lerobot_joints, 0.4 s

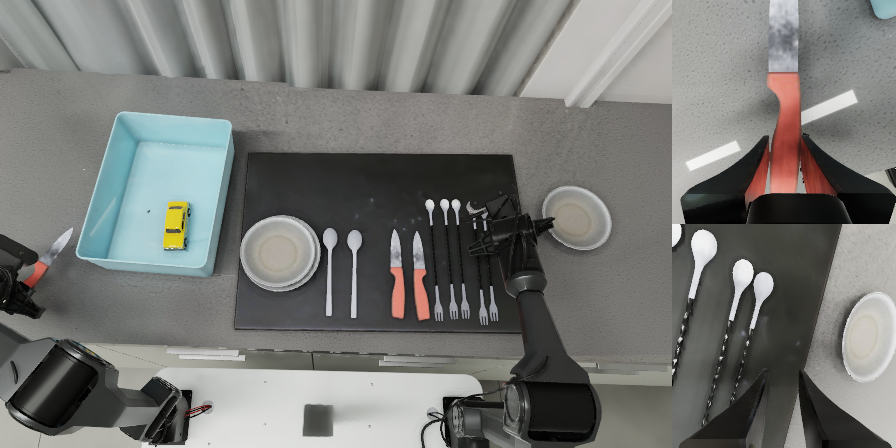R joints -1 86 -63 -24 54 -7, 333 -362 66, 31 -34 -89, 25 -87 42, 24. L joints 59 89 -69 -13 65 94, 194 554 59, 23 9 -97, -44 -88 -19, 24. Camera 0 -1 921, 38 -2 -93, 3 -100 3
{"right_j1.pos": -1.5, "right_j2.pos": 86.4, "right_j3.pos": -62.5, "right_j4.pos": -23.7, "right_j5.pos": 53.7, "right_j6.pos": -7.1, "right_grip.pos": 24, "left_j1.pos": 59.2, "left_j2.pos": 89.5, "left_j3.pos": -69.4, "left_j4.pos": -13.4, "left_j5.pos": 64.9, "left_j6.pos": 93.6, "left_grip.pos": 25}

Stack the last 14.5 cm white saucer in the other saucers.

{"right_j1.pos": -6.2, "right_j2.pos": 92.8, "right_j3.pos": -64.8, "right_j4.pos": -42.5, "right_j5.pos": 51.8, "right_j6.pos": -7.9, "right_grip.pos": 25, "left_j1.pos": 59.5, "left_j2.pos": 89.0, "left_j3.pos": -69.3, "left_j4.pos": -13.7, "left_j5.pos": 64.6, "left_j6.pos": 93.9, "left_grip.pos": 0}
